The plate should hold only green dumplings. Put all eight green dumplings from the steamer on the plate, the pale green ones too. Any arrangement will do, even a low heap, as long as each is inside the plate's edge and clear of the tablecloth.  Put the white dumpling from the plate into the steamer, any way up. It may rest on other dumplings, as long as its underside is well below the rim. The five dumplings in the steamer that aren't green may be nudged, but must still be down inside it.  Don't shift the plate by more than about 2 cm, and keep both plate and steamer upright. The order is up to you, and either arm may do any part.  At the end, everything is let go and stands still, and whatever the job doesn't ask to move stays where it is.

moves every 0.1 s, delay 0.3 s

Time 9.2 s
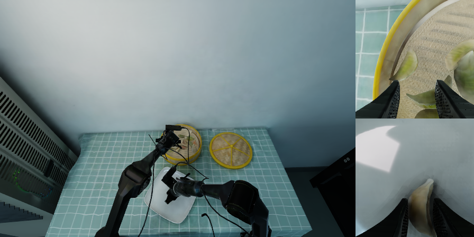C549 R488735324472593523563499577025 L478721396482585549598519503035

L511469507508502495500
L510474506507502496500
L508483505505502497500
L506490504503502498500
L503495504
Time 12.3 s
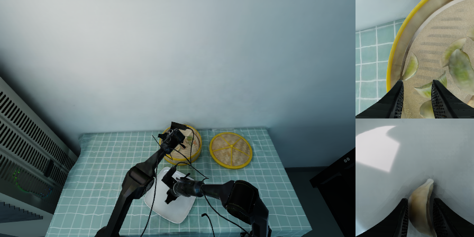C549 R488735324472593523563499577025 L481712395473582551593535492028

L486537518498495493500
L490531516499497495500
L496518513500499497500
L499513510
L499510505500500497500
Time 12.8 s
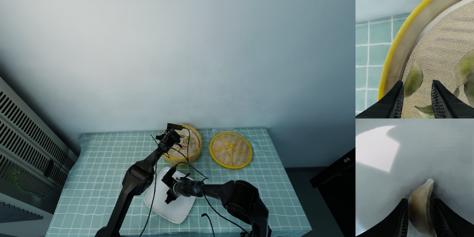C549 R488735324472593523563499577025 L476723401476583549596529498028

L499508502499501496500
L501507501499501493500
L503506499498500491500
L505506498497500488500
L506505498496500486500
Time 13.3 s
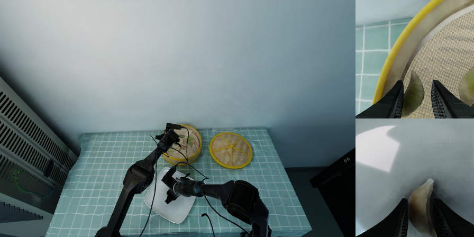C549 R488735324472593523563499577025 L476726404478583551596527498027

L507505498496501486500
L508505497496501486500
L506504497497501490495
L504504498498500494495
L503504498499500497492
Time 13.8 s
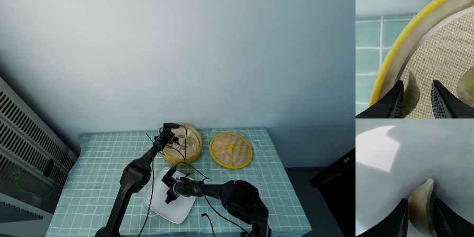C549 R488735324472593523563499577025 L476727404489587548599513499027

L503503498499501498492
L503503498499501498492
L503503498499501498493
L502503498499501499493
L502502498499500499495
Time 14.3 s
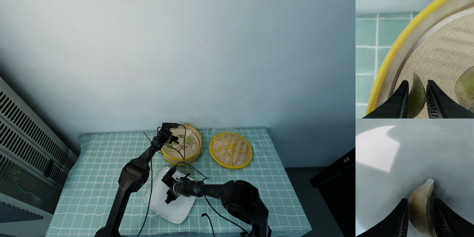C549 R488735324472593523563499577025 L477728404494588547600507499017

L502502498500500499495
L501502498500500500506
L501502498
L501502498
L501502498
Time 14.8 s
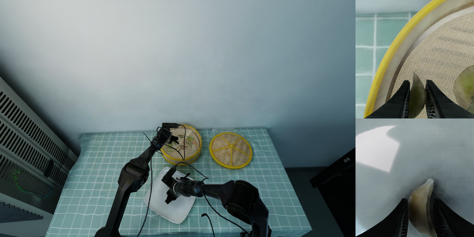C549 R488735324472593523563499577025 L477728404495588547600506499015

L501502499
L501502499
L501502499
L501502499
L501501499
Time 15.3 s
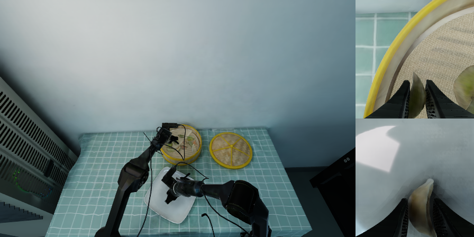C549 R488735324472593523563499577025 L477728404495588547600506499015

L501501499
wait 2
R502489499 L501489496
R503479498 L500476493
R509461497500501500500 L497455485499502500500
R510443498502503502500 L493434481500505499500
R519437510504505506500 L479425470501510499500
R528438521505507507500 L467426459501514499500
R535448536506509508500 L461443444500518499500
R539458543506510507500 L458457438500520499500
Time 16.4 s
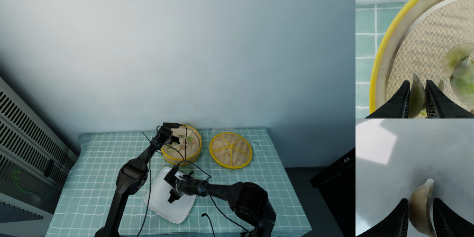C549 R493727322477595523565497576025 L478719397496590543600507495015

R535464551507511507500 L465470432500522498500
R531466555508511507500 L473476429500523498500
R522463561509511507500 L483480427501524498500
R515459566509510508500 L489483425501523498500
R506459569509509508500 L499486425501521498500
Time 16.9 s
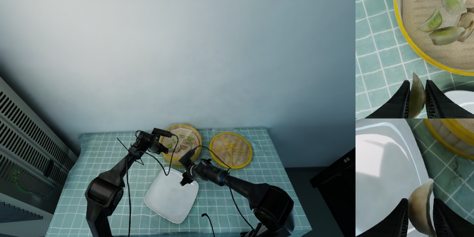C549 R509713338476592530575498566025 L468702368508594534594504467015

R500462570508509507500 L507489424501520498500
R492467564507507506500 L516493431501516498500
R487471558506506505500 L519497439501512498500
R484481544505503504500 L518502460502506498500
R484488532504501503500 L514506478503501499500
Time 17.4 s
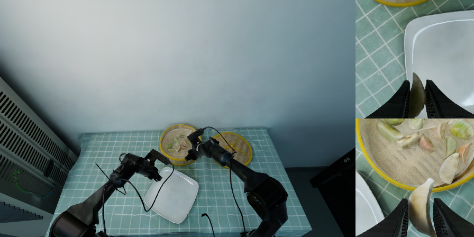C549 R515703365476588541584498554025 L468699335519595525579500439015

R488490519503501503500 L507502496505499499500
R492487511503501503500 L503497505505498498500
R494484506504501503500 L500493508505498498500
R494482505505500504500 L499493508504499498500
R494482505505500504500 L498493508504499498500
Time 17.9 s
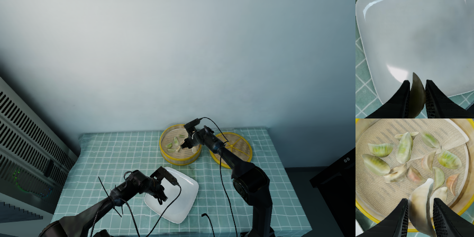C549 R511703379477588542586498551025 L476703318521595521573499432015

R494482505505500504500 L498493509504499498500
R495483505504500503500 L498493508504499498500
R495485505504500503500 L498495506503499499500
R497489503503500502500 L499497503
R498495501 L499499502
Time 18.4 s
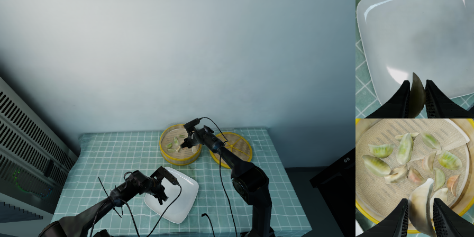C549 R511702379476587542586499551025 L476702319522595523574499432015

hold
hold
hold
hold
R496509494498503499500 L506502507502494500500
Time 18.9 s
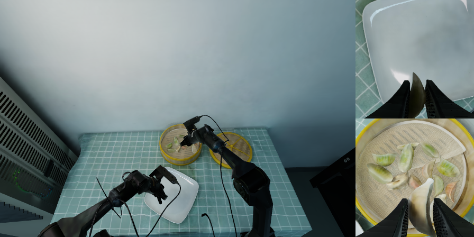C549 R510699381474585545586499551025 L476701320523594525574500433015

R492518489496506498500 L511504513503487499500
R489530484492512497500 L516509522506473499500
R488541481489515495500 L520514527507464499500
R490551484487517494500 L518520529509458498500
R493555486486518493500 L515524529510457498500
R496553495489514493500 L511528526508468498500
R498550502493510495500 L508531524505478499500
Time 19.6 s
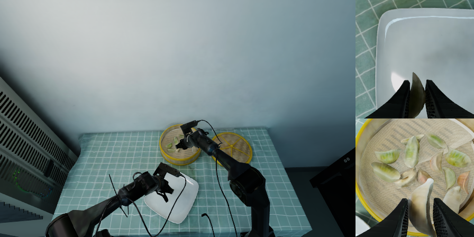C549 R505705377480588543592502539025 L479704327513592537590504457015

R500543506496505496500 L506528519503490499500
R500536507498502497500 L505524515501495500500
R501525507 L503517510
R501517507 L500513507
R503510505500500498516 L500508504
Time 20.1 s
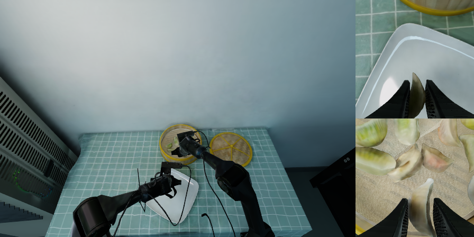C549 R502724375492594534597500524025 L482715336499588547600505492015

R504507503500500498516 L500506502
R505506502500500498510 L500505501
R505506502 L499505501
R505506501 L499505501
R506506501 L499504501
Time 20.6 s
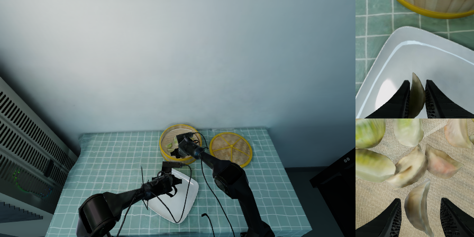C549 R501728376491593535597500524040 L482718338499588548600505493015

R505506500 L499503501
R504502499
R503498498
R502492497
R502487496
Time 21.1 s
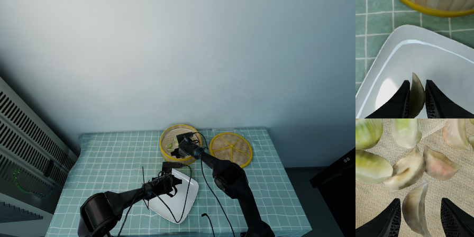C549 R501729377492593535597499524040 L482719338498588547600506493015

R502480495500494500510
R500474495501488502510
R497472496502478504505
R496475495501472505500
R492478497501467506500
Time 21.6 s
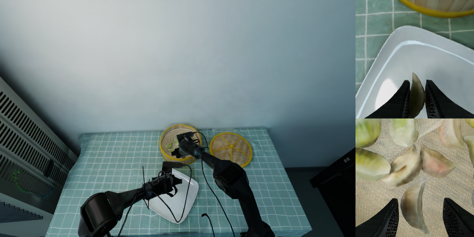C549 R502726376492593535596498526047 L482719338498588547600505494015

R488479499502464506500
R484481503503463507500
R480482505503463507500
R479490506502466507500
R479498505501468506500
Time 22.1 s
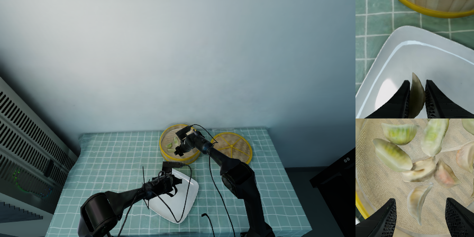C549 R501718376473592529579504562050 L482719338498588547600505494015

R483502503500476504500
R487503500500484503500
R492501498499491502500
R495499497499495502500
R497498497499497502500
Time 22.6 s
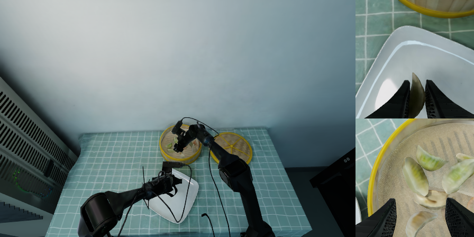C549 R494715380456588517547507588050 L482719338498588547600505494015

R497498497
R497498497
R497498497
R498498497
R499499498
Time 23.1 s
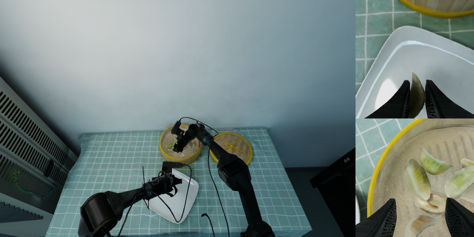C549 R493716380455588514543507590050 L482719338498588547600505494015

hold
hold
hold
R497509501 L500508504
R495518503 L500515507
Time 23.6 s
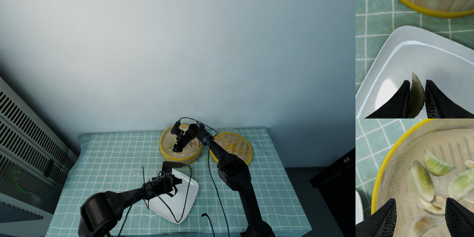C549 R493716380453587513542508591050 L482719338498588547600505494015

R489529505 L501524512
R484536507 L502529514
R483533506 L502528513
R482525505 L501523511
R485515504 L501516507
R488510502 L501511505
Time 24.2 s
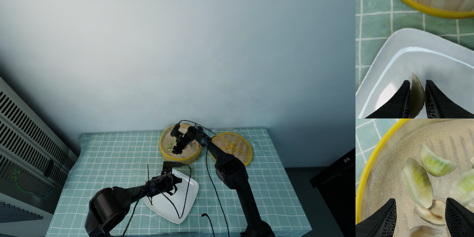C549 R492725381454588512542510590050 L482727342497588547600507494015

R492506501501500500495 L502506502500501499518
R494504500501500500495 L502503500500501499518
R495502500501500500492 L502501499500500499510
R495502500501500500492
R495502499501500500492
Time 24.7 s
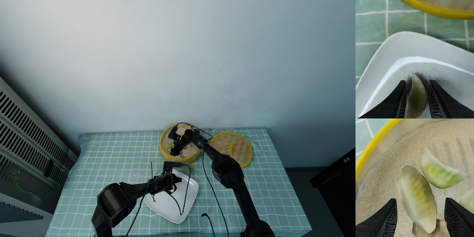C549 R488730382454588513542509590047 L481732345497588548600507494026

R495502499501500500492
R496501500501500500492
R498501500500501500492
R500501500500501500492
R500501500500500500495
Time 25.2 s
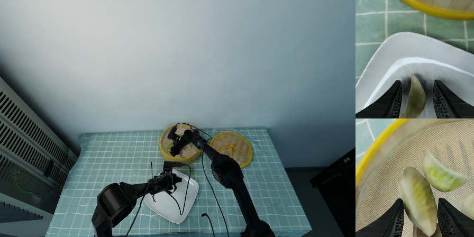C549 R487730382453588513542508591033 L482732345497588548600506494031

R500501500500500499495
R501501499500500499506
hold
hold
hold
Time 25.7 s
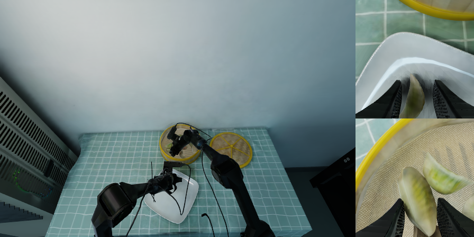C549 R487730382453587514542508590032 L482732345498588548600506494031

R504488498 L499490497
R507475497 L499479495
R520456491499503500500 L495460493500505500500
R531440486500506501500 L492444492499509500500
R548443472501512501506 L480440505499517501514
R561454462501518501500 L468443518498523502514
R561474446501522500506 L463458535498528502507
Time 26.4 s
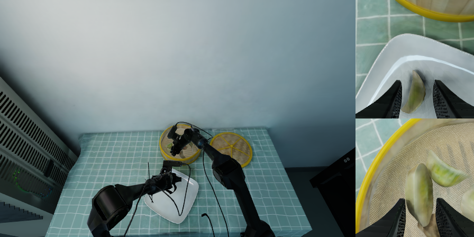C549 R489724380455588513543508590030 L481726344499588547599506491031

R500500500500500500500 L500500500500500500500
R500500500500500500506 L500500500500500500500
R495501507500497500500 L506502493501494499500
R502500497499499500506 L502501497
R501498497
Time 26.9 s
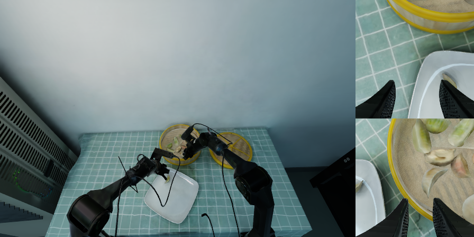C549 R505710368458588521558508581024 L471711350507590543595507468044

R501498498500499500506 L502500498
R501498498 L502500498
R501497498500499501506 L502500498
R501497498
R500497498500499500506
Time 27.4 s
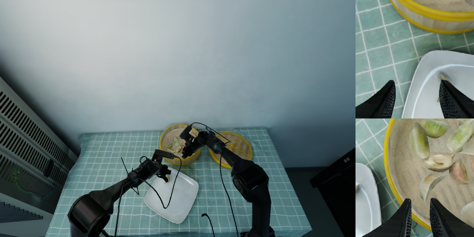C549 R505711369458589520557508582018 L471712349505590544596508473044

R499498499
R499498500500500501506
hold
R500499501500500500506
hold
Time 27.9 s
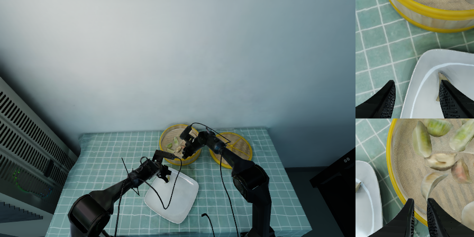C549 R505711368458589520556508583012 L472712348505590544596508472044

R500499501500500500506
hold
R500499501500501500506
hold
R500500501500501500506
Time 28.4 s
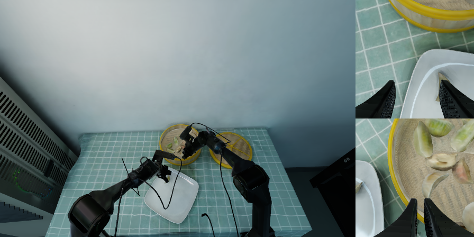C549 R505711368458589519556509583006 L472712348506590544596508472044

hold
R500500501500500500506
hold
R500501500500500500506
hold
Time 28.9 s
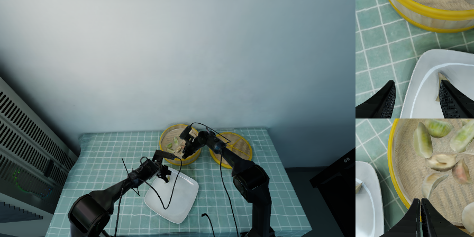C549 R505711368458588519556509583001 L472712348506590544596508472044

hold
R494502507499499500540
R488503514499497501540
R480507523497495503535
R474512528496493504515
R476512524496493504505
R482512518496495503500
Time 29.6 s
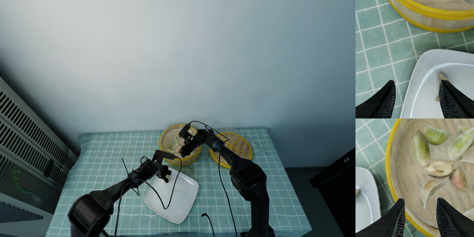C549 R502710371457588519555509583037 L472712348506590544596508472044

R491507509498497502500
R497503504
hold
hold
hold
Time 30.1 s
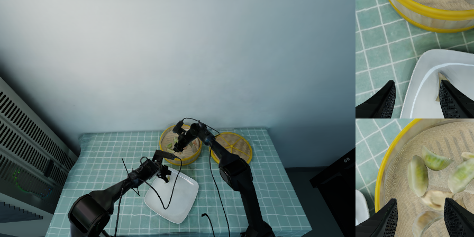C549 R494715379453587513549514586047 L472712348506590544596508472044

hold
R495510502
R490519504
R484529505
R478534507
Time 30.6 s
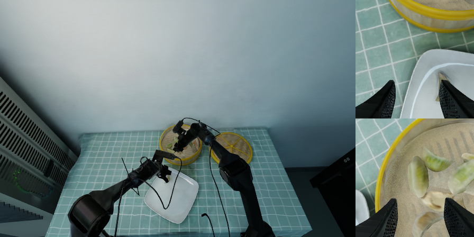C549 R494715379452587512548515586047 L472712348506590544596508472044

R478530506
R479524504
R485515503
R488509503
R492505502501500500495
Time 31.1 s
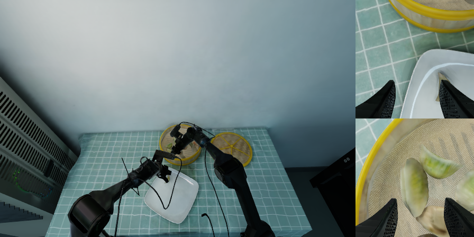C549 R490727381453587511549516586047 L472712348506590544596508472044

R494503501500500500495
R495501499500500500492
R496501498500500500492
R497501498500501500492
R497501498500501500492
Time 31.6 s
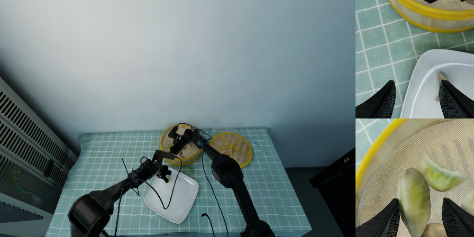C549 R487730382452587512548515586042 L472712348506590544596508472044

R498501499500501500492
R499502499500501500492
R500501500500500500492
R500501500500500500495
R500501500500500500495
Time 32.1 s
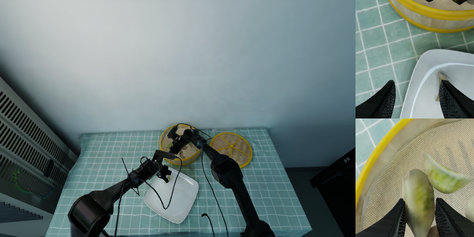C549 R486730382452587512548515586029 L472712348506590544596508472044

R500501500500500500506
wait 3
R504488499 L497493501
R507476498 L495487502
R518457492500503500500 L487485513499503500500
R528441486500505500500 L480485524499506501500
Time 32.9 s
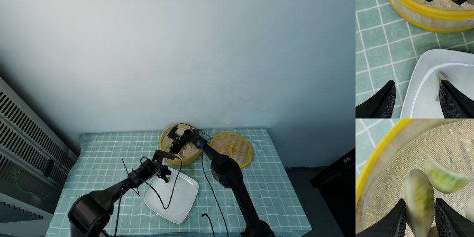C549 R486730382452587512548515586029 L472712348506590544596507472044

R544444471501510499500 L478488536498513501500
R555454458501515499500 L481492542497518501500
R555474443501519499500 L488499547496523502500
R550486437501521500500 L495503548496525502500
R539496431502523501500 L505504547496527501500
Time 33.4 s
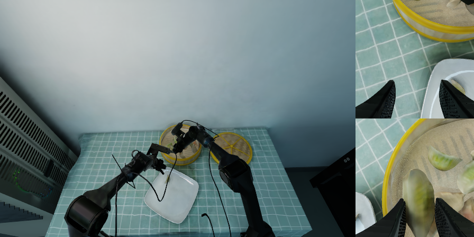C549 R494714375453587514554515583029 L466706356509589544593508464044

R530501427502523501500 L513505546495528501500
R517507424503521500500 L523506541495527501500
R509511423503520500500 L530508537495525501500
R499515433503517501500 L533510527496520501500
R493518442502514501500 L533511520496516500500
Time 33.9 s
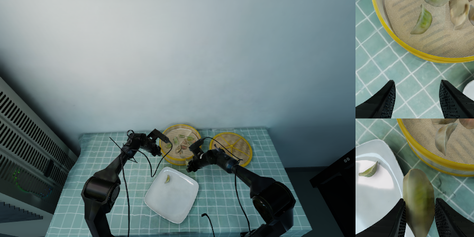C549 R513711345461588528577515562029 L466706377521591535574508433044

R489518464502509502500 L528513511497510500500
R488517480502505502500 L522514506497506499500
R491509495503502501500 L513510502497503499500
R495505500 L507506501
R498502501 L504503499
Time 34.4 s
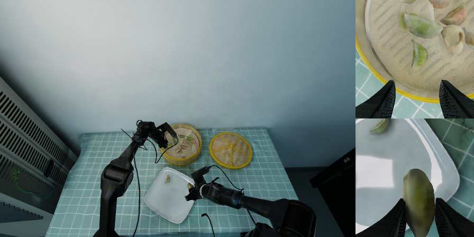C549 R513719320468588536588513546029 L477710388526593527557508418044

R500501501 L503503499
L503503499
L503503499
L502503499
L501502499
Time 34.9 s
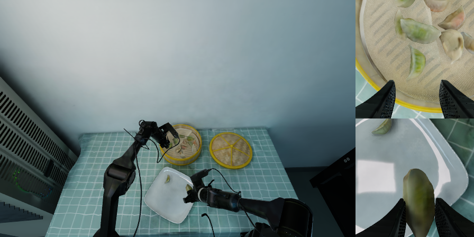C549 R511720319468586539589513544029 L479711389527593526556507417044

hold
hold
hold
hold
R497506505 L503509503
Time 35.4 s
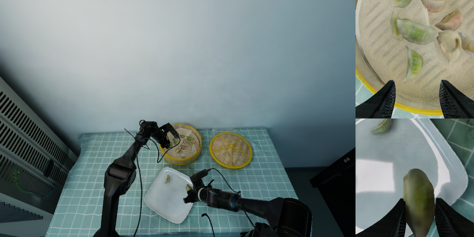C549 R511721319468586539588512545029 L479712389528593524555505417044

R494513509 L506518506
R489521513 L509529509
R484524516 L512535512
R485522516501500503500 L512531511
R487518514500500503500 L511525510
R491511511500500503500 L509516508
R493506508 L507509507503499499500
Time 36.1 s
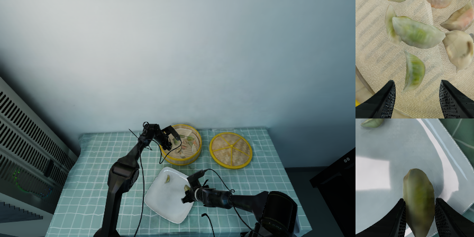C549 R509729321470588538588510546029 L481722391527594522555504417044

R495501506501501502516 L505503505503499499495
R497499505500501502516 L503500504502500500495
R497498504500501502510 L502501502501500500492
R498498503 L502500501501500500492
R498498503 L501500501501500500492
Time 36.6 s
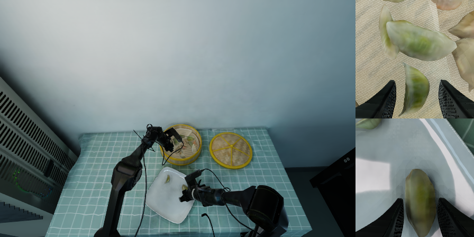C549 R507734324469587538588511546039 L483728393527593523555504417042

R498498502 L501500500501500500492
R499498502 L501500500501500500492
L501500500501500500492
L500500500500500500492
L500500500500500500495
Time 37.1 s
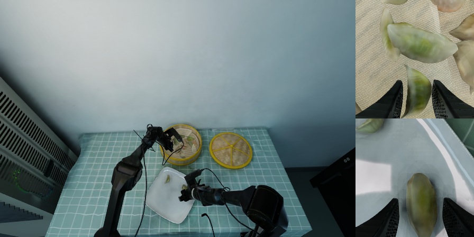C549 R506734325468587538588512546044 L484728394528593524555505417028

L500500500500500500495
L500500500500500500506
hold
hold
hold
